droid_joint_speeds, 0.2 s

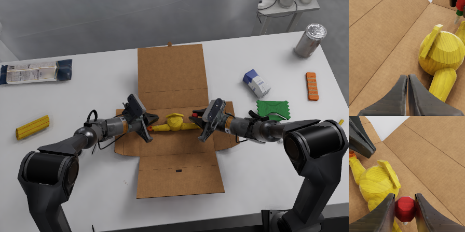R joints 26 114 -41 -54 -46 20, 379 -90 60, 53 71 -46, 80 -60 -1, 20. L joints -14 117 -59 81 -41 -45, 397 50 39, 34 -75 -57, -91 -42 0, 0. Camera -2 3 875, 43 -3 -90, -12 -99 -3

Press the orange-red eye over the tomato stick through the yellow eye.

[0.05, 0.02, 0.29, 0.30, -0.19, -0.33, 1.00, -0.01, -0.03, 0.26, -0.28, -0.05, 0.37, 1.00]
